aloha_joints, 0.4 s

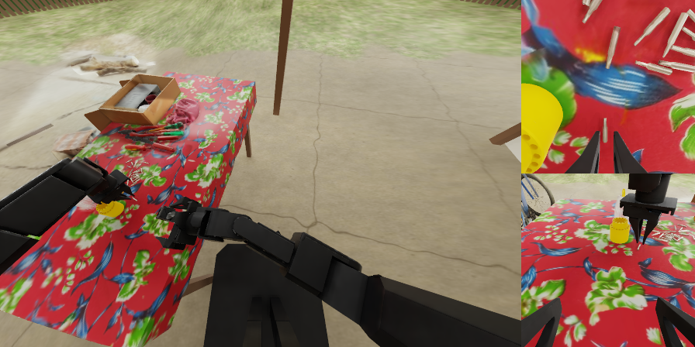R joints -9 -7 62 -88 -7 21 25, 309 294 92, 10 96 -27, 99 -11 0, 83. L joints 7 -59 -20 91 84 68 -63, 414 505 25, 1 0 -100, 85 -52 1, 11. Torso joints 71. Base. Camera 217 26 521, 51 1 -86, 1 -100 0
[0.121, -1.036, -0.344, 1.591, 1.463, 1.181, -1.107, 0.11, -0.154, -0.128, 1.084, -1.532, -0.128, 0.363, 0.428, 0.83, 0.071, 0.000, 0.000, 0.000]

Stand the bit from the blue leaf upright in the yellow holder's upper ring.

[0.120, -1.028, -0.344, 1.580, 1.459, 1.179, -1.106, 0.11, -0.154, -0.128, 1.084, -1.532, -0.128, 0.363, 0.428, 0.82, 0.071, 0.000, 0.000, 0.000]
